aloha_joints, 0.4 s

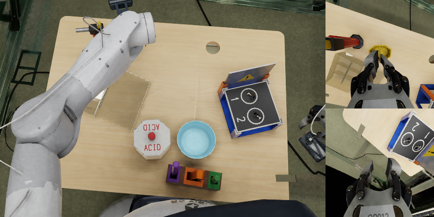R joints 57 -55 -92 -104 -81 -35 -36, 357 -328 171, -8 23 -97, 75 66 10, 36. L joints 25 -76 -19 -49 15 47 -52, 637 191 101, 44 14 -89, 32 -95 0, 3. Camera 125 50 1030, 29 2 -96, 8 -100 0
[0.444, -1.324, -0.340, -0.853, 0.267, 0.827, -0.905, 0.03, 0.989, -0.961, -1.612, -1.809, -1.407, -0.608, -0.635, 0.28]

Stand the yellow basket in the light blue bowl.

[0.466, -1.176, -0.284, -1.242, 0.288, 0.911, -0.978, 0.00, 0.989, -0.961, -1.612, -1.809, -1.407, -0.608, -0.635, 0.29]
